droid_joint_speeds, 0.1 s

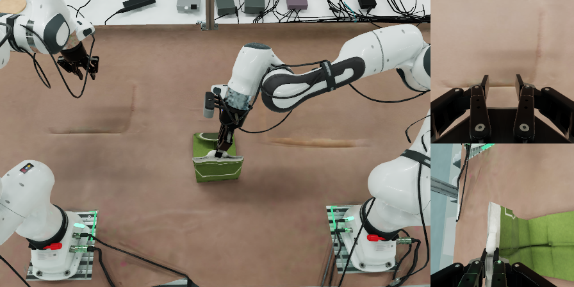R joints -24 59 88 -125 -29 126 -5, 196 -14 212, -51 32 -80, 84 -1 -54, 12. L joints 57 0 -64 -129 -1 127 -6, 514 453 211, -1 0 -100, -3 -100 0, 42. Camera -233 20 1125, 45 -2 -89, -3 -100 1

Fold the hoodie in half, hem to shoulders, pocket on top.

[0.12, 0.15, -0.18, 0.50, 0.27, -0.36, -0.31, 1.00, 0.00, 0.00, 0.00, 0.00, 0.00, 0.00, 0.00, 0.52]
